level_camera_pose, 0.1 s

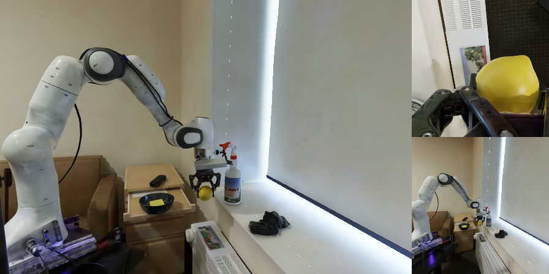R 4 384 948, 4 100 -3, -98 4 -18, 62. Camera 479, 0 13 99, 100 -1 0
R501596487504600497402504482062

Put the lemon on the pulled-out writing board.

R493595494504600497401504485022
